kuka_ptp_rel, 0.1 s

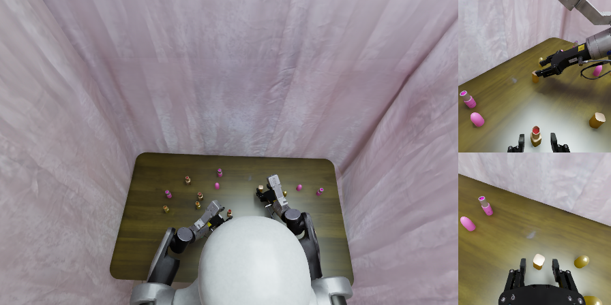R joints -9 9 -6 -115 -1 47 15, 458 -140 69, 76 30 -57, 36 -93 0, 45. L joints 15 22 17 -122 3 40 -33, 345 39 78, 52 -63 -57, -77 -64 0, 45. Camera 17 30 1185, 50 -2 -87, -4 -100 0

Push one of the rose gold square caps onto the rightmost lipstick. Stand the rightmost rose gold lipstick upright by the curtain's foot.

R: PTP_REL {A1 0.42, A2 -0.06, A3 -0.14, A4 0.89, A5 -0.02, A6 -0.40, A7 -0.03}
R: GRIP(43.8)
L: PTP_REL {A1 -0.50, A2 -0.35, A3 0.48, A4 1.11, A5 0.21, A6 -0.52, A7 0.19}
L: GRIP(43.7)
